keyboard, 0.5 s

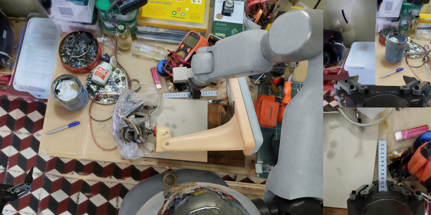R 102 1206 328, -9 100 -1, -5 0 100, 19. L -439 1057 64, 12 58 81, 99 -3 -13, 101. Camera 1234, 0 97 22, 100 0 0

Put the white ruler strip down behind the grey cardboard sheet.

R> f12 x19
